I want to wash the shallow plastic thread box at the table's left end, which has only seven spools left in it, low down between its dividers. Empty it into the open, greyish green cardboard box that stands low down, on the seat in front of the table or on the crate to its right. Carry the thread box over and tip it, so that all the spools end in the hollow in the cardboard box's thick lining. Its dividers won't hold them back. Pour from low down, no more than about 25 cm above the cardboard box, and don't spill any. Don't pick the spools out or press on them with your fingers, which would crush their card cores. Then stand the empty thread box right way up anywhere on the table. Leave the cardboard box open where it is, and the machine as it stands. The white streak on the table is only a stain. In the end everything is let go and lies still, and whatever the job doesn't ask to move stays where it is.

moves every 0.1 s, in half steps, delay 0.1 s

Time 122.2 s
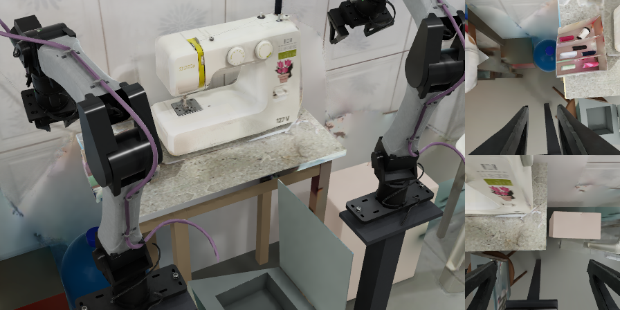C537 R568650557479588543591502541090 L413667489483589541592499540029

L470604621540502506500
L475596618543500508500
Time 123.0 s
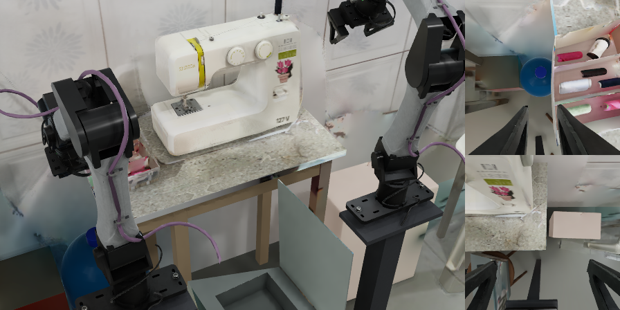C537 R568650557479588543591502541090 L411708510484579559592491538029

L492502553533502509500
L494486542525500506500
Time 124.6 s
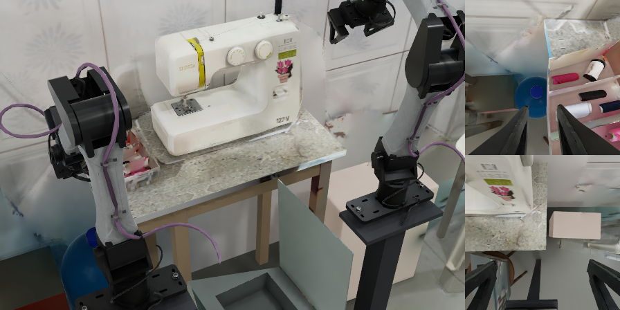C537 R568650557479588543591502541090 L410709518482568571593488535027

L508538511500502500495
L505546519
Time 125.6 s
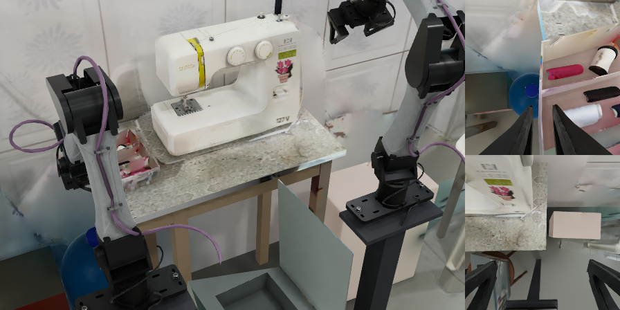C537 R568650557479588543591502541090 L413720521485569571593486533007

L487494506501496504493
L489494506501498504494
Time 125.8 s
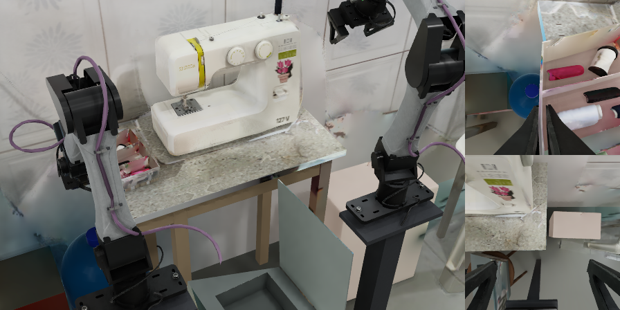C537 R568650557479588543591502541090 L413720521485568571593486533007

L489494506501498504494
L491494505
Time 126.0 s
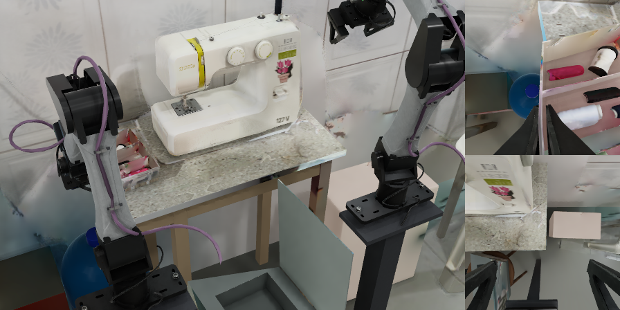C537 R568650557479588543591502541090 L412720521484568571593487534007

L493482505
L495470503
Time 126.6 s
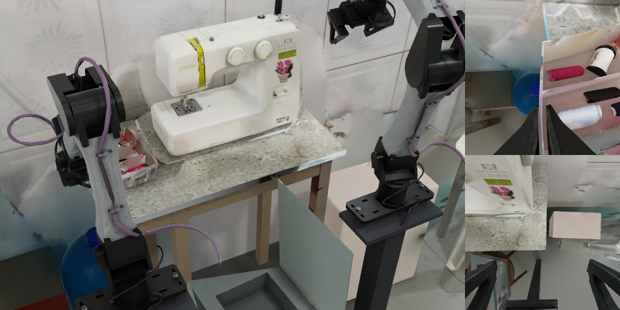C537 R568650557479588543591502541090 L412716520482570569592488536007

L512446488
L511470492
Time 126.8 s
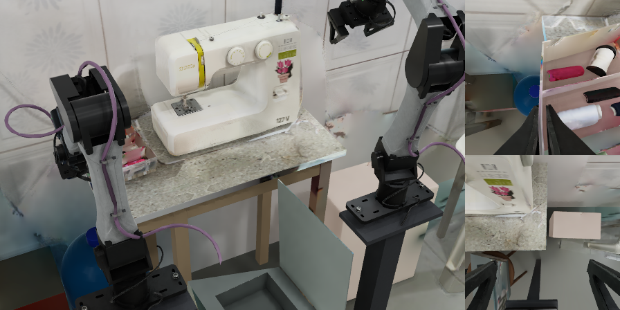C537 R568650557479588543591502541090 L412711519481569570593489536007

L508482497
L506482501
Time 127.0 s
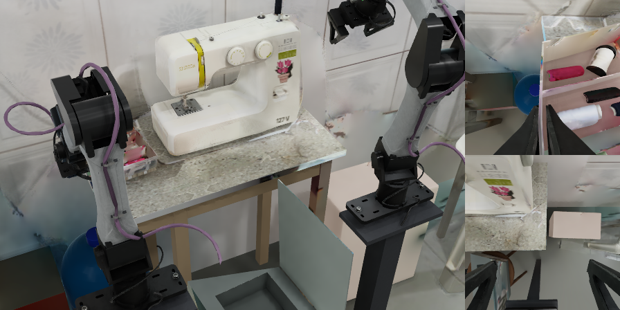C537 R568650557479588543591502541090 L412710518481570569593489536007

L504478503506504501494
L503476505508504501494
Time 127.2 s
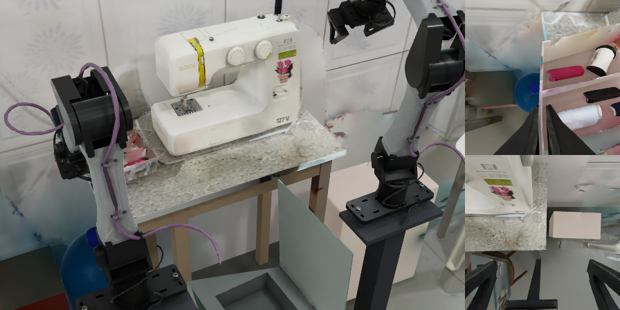C537 R568650557479588543591502541090 L413711518482570569593489536007

L503476507508504501494
L505480507508504501494
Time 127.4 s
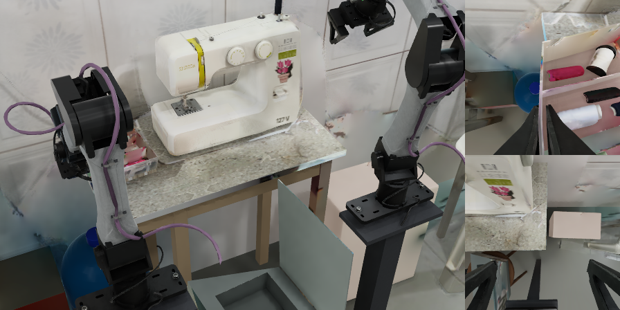C537 R568650557479588543591502541090 L413710518481570569593489536007

L505488505
L506496503
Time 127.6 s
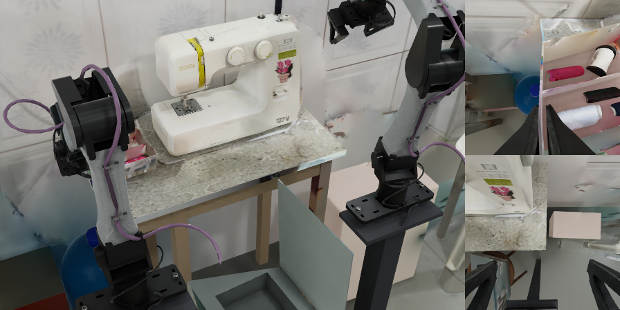C537 R568650557479588543591502541090 L413708518481569570593489535007

hold
hold
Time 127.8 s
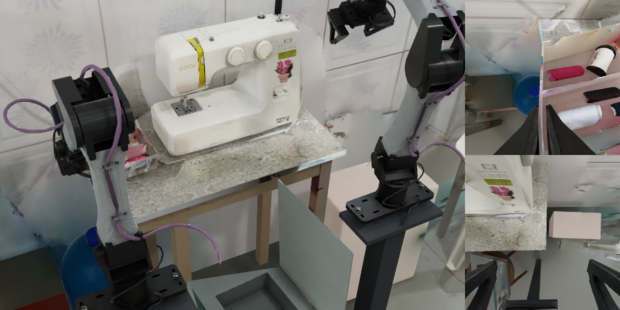C537 R568650557479588543591502541090 L413708518482568571593489534007

hold
hold
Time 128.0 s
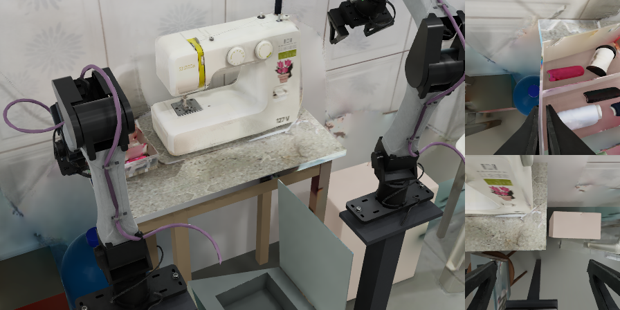C537 R568650557479588543591502541090 L413708518483568571593488534007

hold
hold
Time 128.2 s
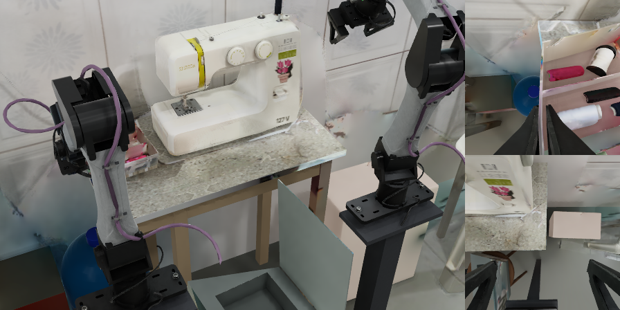C537 R568650557479588543591502541090 L413707519482568571593488534007

hold
L500504498
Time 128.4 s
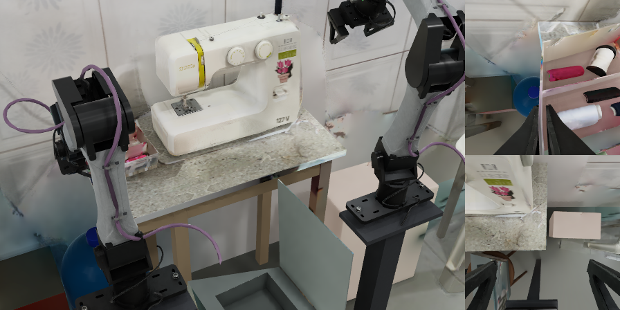C537 R568650557479588543591502541090 L413707519482567572593488534007

hold
hold
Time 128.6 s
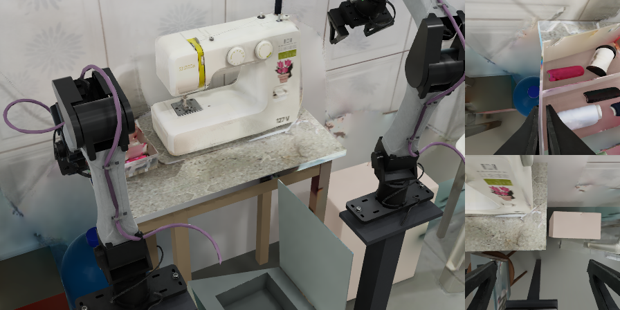C537 R568650557479588543591502541090 L413707519482567572593488534007

hold
L511498492498500500494
L521496483496500499494
L546488460492504499494
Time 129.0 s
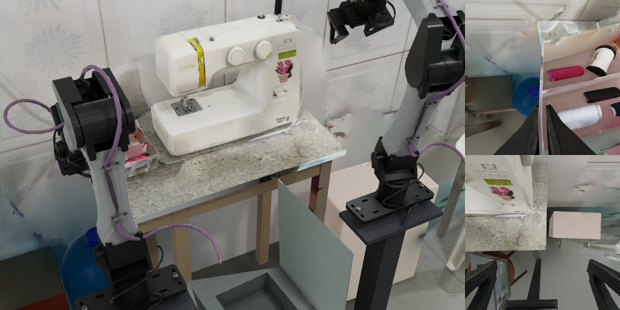C537 R568650557479588543591502541090 L414707518483567572594488533007

L567486441488506498494
L593492415482508497494
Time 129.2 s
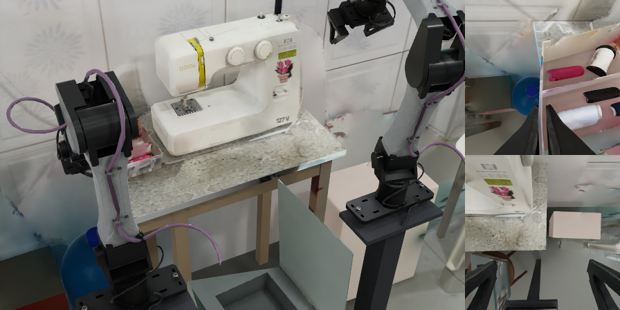C537 R568650557479588543591502541090 L418705516484567573594489531007

L610500399477508495494
L621512390471506494494
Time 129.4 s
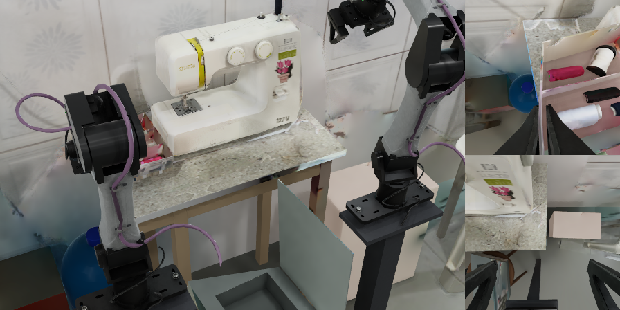C537 R568650557479588543591501541090 L426701511487566573596490527007

L624522387469506493494
L624534387463502493494
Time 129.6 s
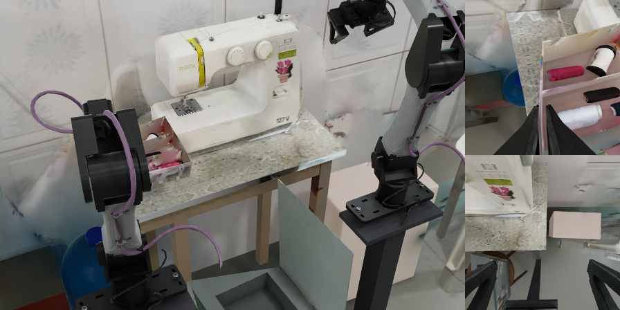C537 R568650557479588543591501541090 L440698503493568573598490519007

L618546386458500494494
L607558388452494497494
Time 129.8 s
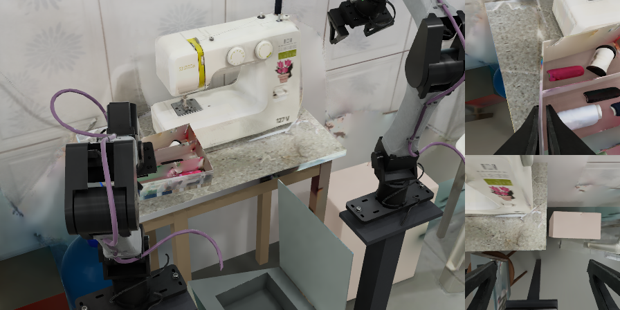C537 R568650557479588543591501541090 L450698497498571571598489514007

L593566388449490503494
L576578384444484508494
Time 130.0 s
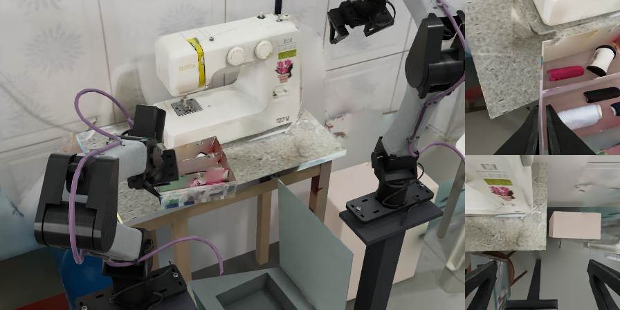C537 R568650557479588543591501541090 L463701490505577564599487508007

L565580384445480514494
L555578385447476519494
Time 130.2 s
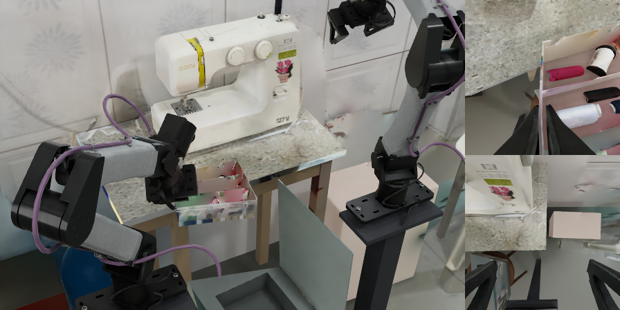C537 R568650557479588543591501541090 L473708481507585552599489505007

L553572388451474519494
L548568390455470520494
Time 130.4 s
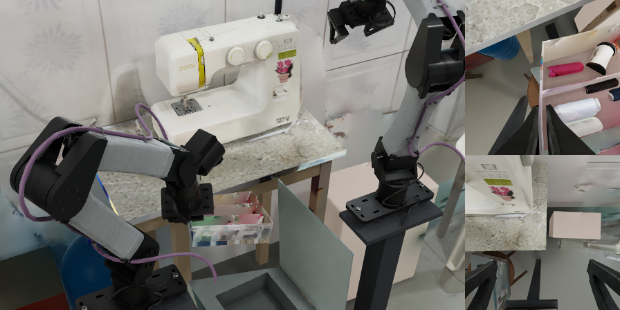C537 R568650557479588543591501541090 L480715470504592539600493505007

L549568388455468520494
L549568384449464517494
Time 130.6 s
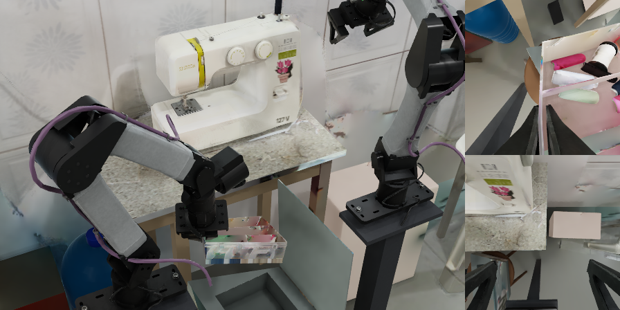C537 R568650557479588543591501541090 L486721462500596527600498507007

L552566382445460516494
L542554403449458515494
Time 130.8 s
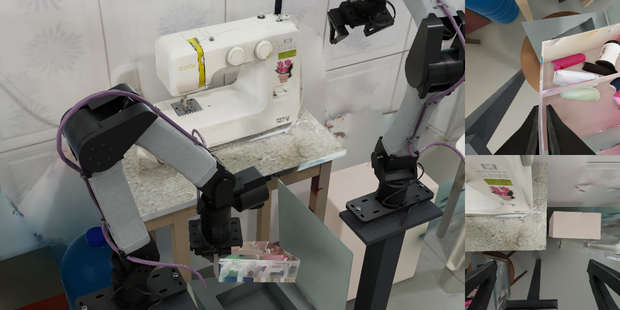C537 R568650557479588543591501541090 L492727452496599514599502511007

L536544422454458513494
L518528448464464511494
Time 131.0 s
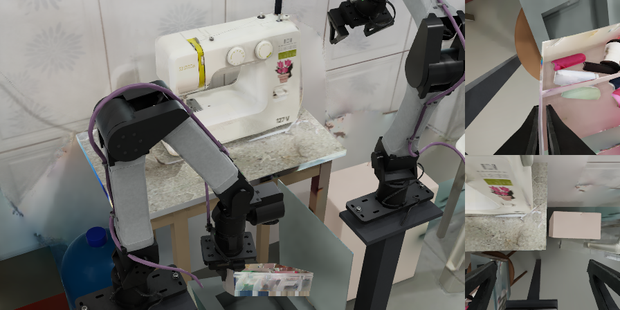C537 R568650557479588543591501541090 L498731445495600501598505518007

L502520460472472514494
L484510471480482515494
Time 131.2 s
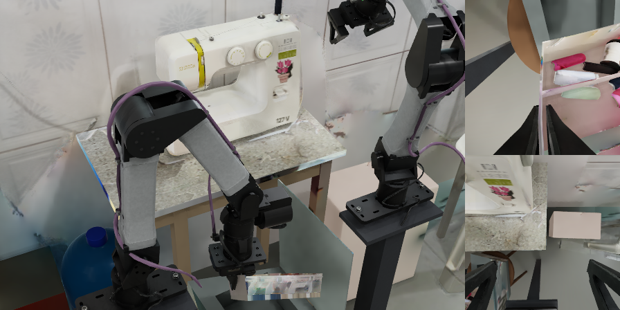C537 R568650557479588543591501541090 L501733443497600493596505526007

L475506478487490518494
L470504485491494519494
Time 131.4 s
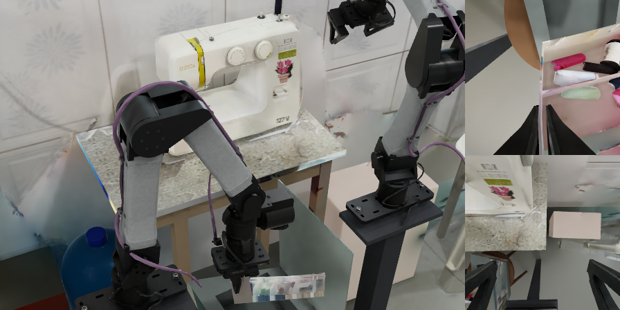C537 R568650557479588543591501541090 L503734441498599489596505529007

L467504489493496521494
L465504491493496521494
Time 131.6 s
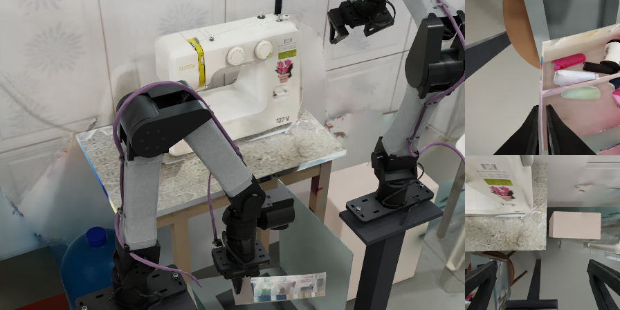C537 R568650557479588543591501541090 L503734441499599488595504530007

L465504489495498521494
L465502489495498520494
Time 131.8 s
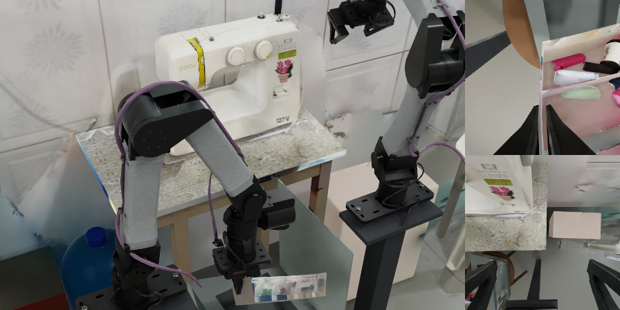C537 R568650557479588543591501541090 L503734441498599488595505530007

L467500491495498518494
L473498494496500514494
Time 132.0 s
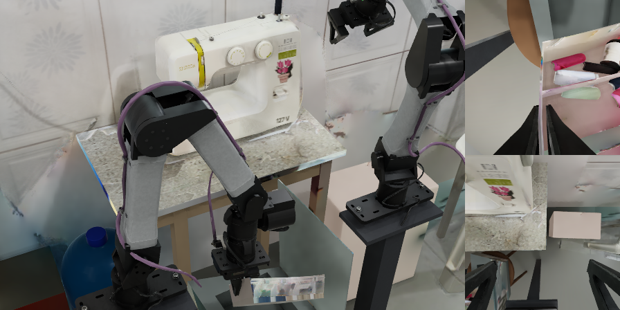C537 R568650557479588543591501541090 L502735440496599487595508531007

L480498495499500510494
L486500496499500506494
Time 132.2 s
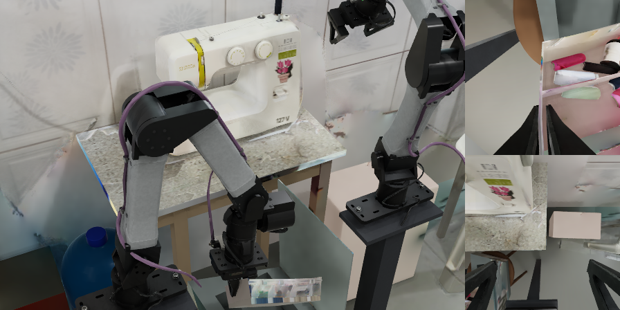C537 R568650557479588543591501541090 L500734440493599486594512531007

L492500499
hold
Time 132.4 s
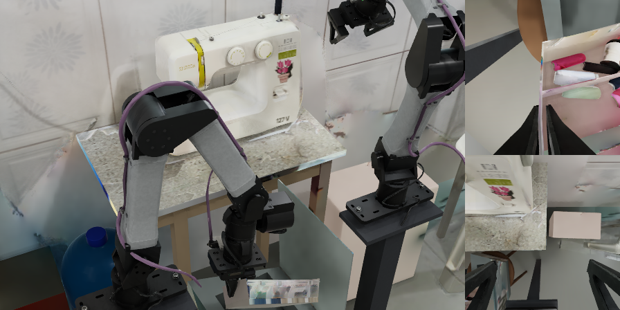C537 R568650557479588543591501541090 L500734439491598485594513531007

hold
hold
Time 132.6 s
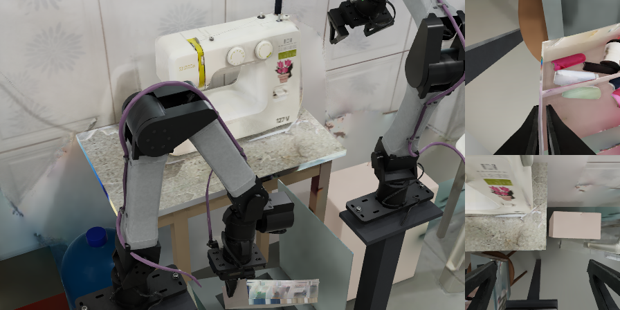C537 R568650557479588543591501541090 L499734439491598485594514531007

hold
hold
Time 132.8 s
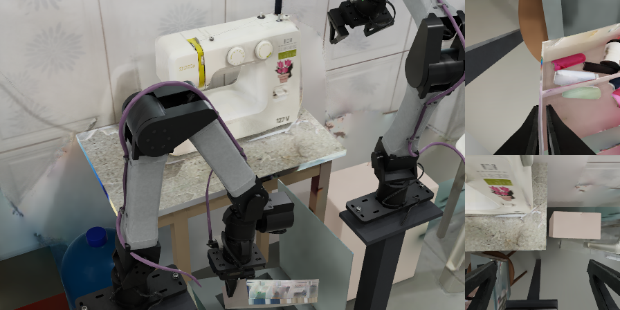C537 R568650557479588543591501541090 L499734439490598485594514531007

hold
L506502499496498499494
L514504498490496499494
L533508499479488495494
L549510499469480489494
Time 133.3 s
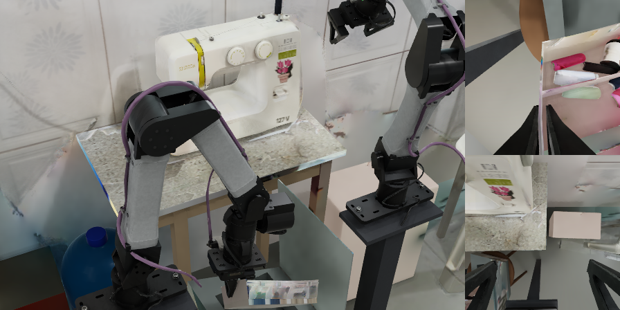C537 R568650557479588543591501541090 L500735440490598483593516533007

L558510502458472484494
L560510505450466481494
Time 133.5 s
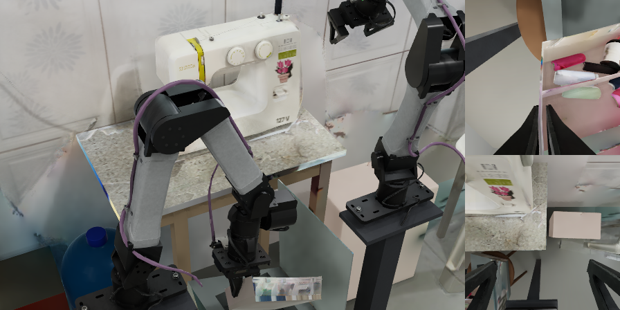C537 R568650557479588543591501541090 L503736441492597477592517537007

L553508508447460478494
L547506511445458476494
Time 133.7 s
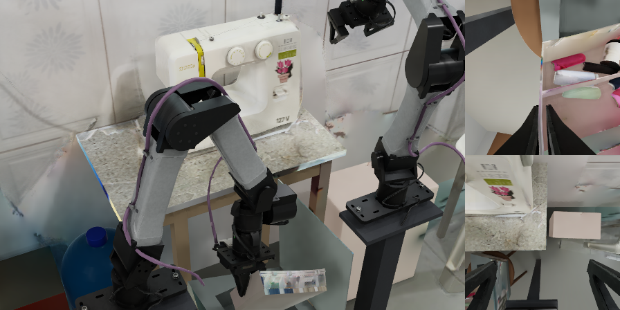C537 R568650557479588543591501541090 L506738443497594466588518545007

L539500510446458470494
L537496511446458466494
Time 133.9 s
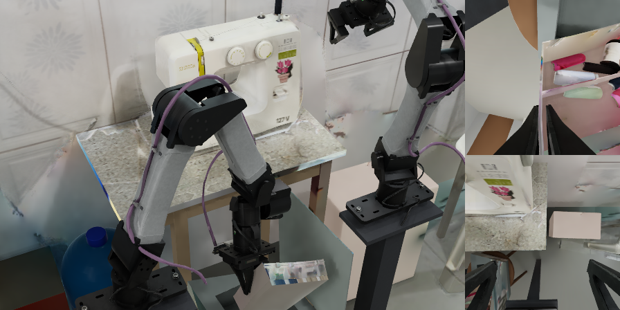C537 R568650557479588543591501541090 L508739445506590456582521553007

L533490511449458460494
L531486513452458457494
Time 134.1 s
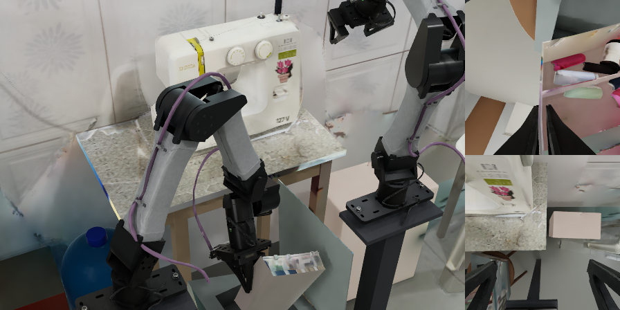C537 R568650557479588543591501541090 L509740447516583447576524561007

L528484514454456453494
L526482516457456449494
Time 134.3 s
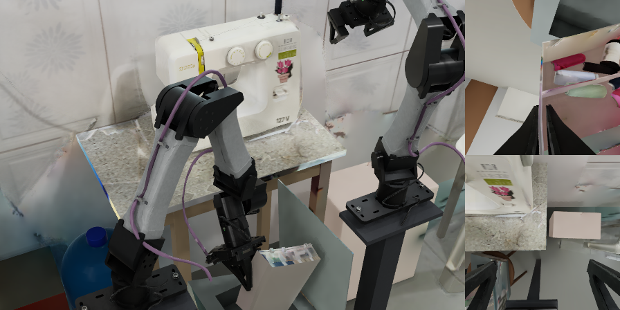C537 R568650557479588543591501541090 L510741449528576442570526567007

L522484515459454446494
L518484513462454444494
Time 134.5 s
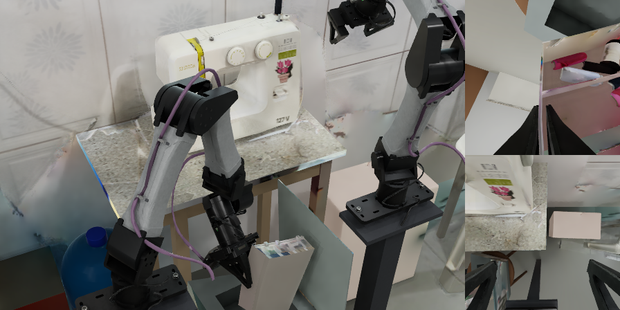C537 R568650557479588543591501541090 L510741452542568439563526573007

L515484508464454440494
L513484506469452439494
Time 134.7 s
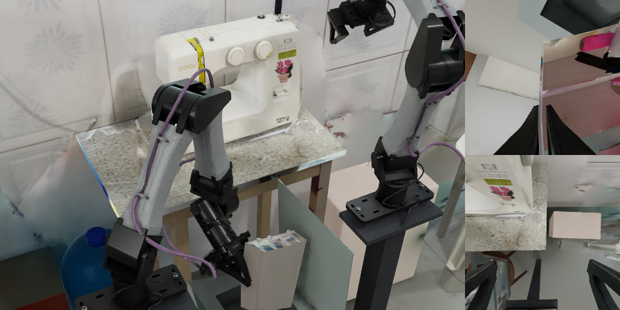C537 R568650557479588543591501541090 L509742453555558440556527578007

L511480508474456442494
L510478512480458444494
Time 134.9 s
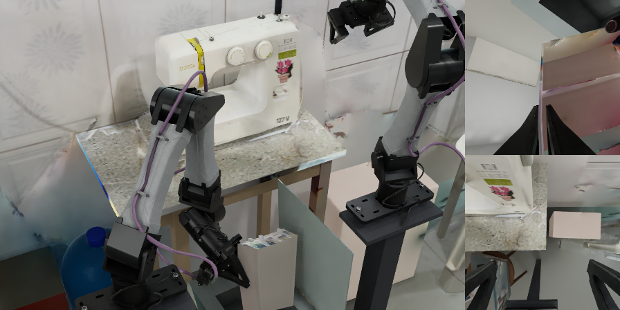C537 R568650557479588543591501541090 L509743453570544444548529583007

L512476514487466452494
L510476512490472460494
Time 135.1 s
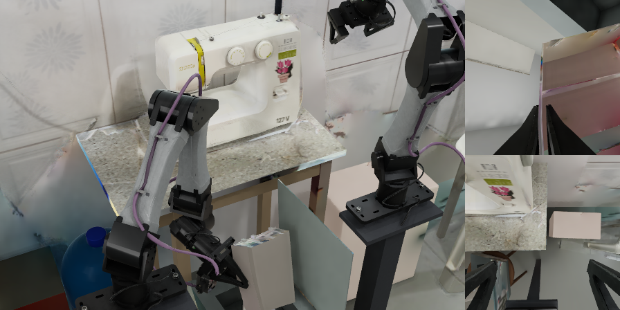C537 R568650557479588543591501541090 L509743454576537447545528585007

L511474508494482469494
L510474503496488475494
